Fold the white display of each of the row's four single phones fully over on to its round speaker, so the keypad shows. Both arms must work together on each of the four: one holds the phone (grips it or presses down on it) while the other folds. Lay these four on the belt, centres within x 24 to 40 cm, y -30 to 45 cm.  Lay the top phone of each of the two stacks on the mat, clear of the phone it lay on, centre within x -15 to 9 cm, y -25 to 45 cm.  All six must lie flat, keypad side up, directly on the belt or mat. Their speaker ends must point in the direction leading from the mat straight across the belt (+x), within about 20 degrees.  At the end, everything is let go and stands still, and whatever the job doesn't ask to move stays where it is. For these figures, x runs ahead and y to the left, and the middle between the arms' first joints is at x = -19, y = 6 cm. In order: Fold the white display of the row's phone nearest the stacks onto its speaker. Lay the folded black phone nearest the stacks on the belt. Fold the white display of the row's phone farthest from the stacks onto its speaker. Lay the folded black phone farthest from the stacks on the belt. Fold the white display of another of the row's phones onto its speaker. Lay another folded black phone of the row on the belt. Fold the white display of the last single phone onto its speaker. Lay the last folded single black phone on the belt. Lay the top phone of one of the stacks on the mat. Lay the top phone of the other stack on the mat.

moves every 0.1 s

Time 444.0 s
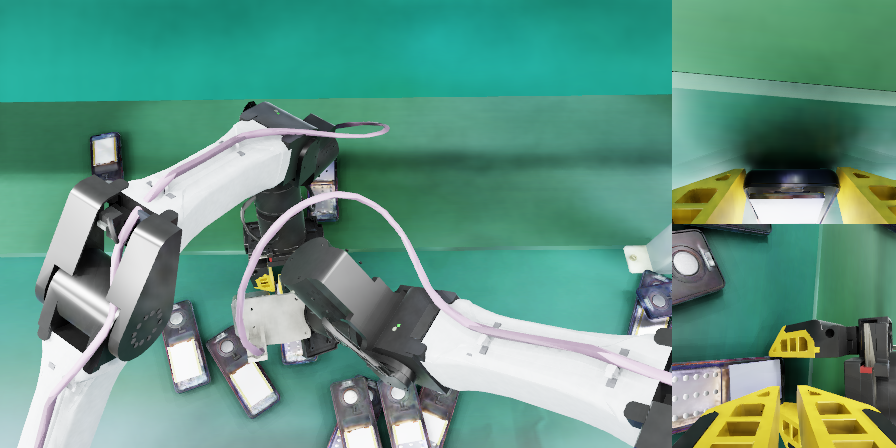C563 R484670314446571544488441580009 L485689324505593464599501516045

R496500495497502500500 L500486498503500501507
R491499491495504502500 L500471498507500502500
R488498488492506503500 L500456498511500502500
R488497490493505502500 L500457498510499501500
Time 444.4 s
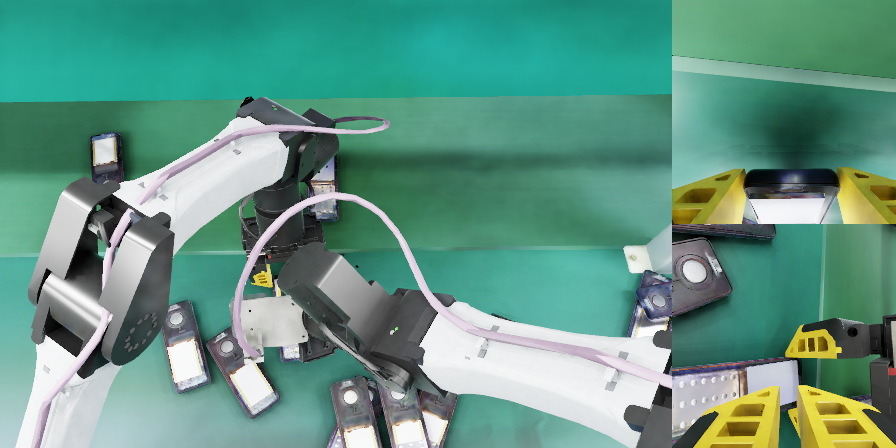C563 R483670312446572543492445583009 L484684325503595469599502516045

R481494486492506503500 L490464508510500501500
R477496481490508503500 L479478517508500501500
R479499481491507503500 L478488518506500502500
R478503479489508502540 L473488526507501501500
